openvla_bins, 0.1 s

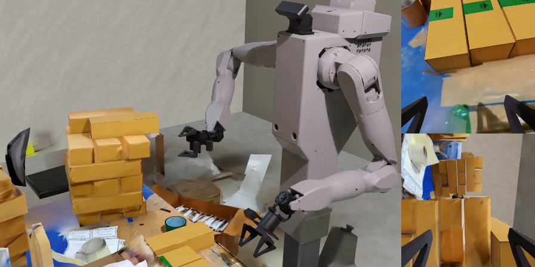R -86 53 2070, -71 24 -66, -1 -94 -33, 89. L 166 396 1639, -65 73 -18, -44 -18 88, 89. Base. Head -8 46. Camera 1060, 0 -94 -34

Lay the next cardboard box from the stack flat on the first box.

121 114 137 128 131 129 255 128 128 128 128 128 128 252 128 128 128 128 128
